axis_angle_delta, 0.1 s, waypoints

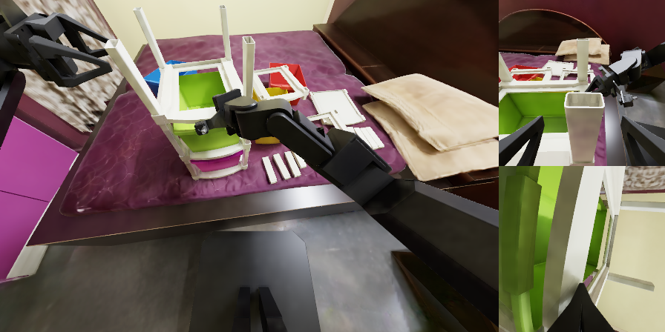R 583 112 409, 75 53 -39, 33 21 92, 0. L 542 302 559, 26 -94 -24, -96 -27 0, 80. Base. Camera 220 26 686, 50 0 -87, 0 -100 0

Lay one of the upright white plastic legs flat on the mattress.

right position: 0.0 -0.6 -2.2; rotation: -0.62 0.76 -0.18 2.7
left position: 0.2 -1.2 -0.2; rotation: 0.57 0.38 0.73 0.6; gripper: 6.6
base: 0.0 0.0 0.0
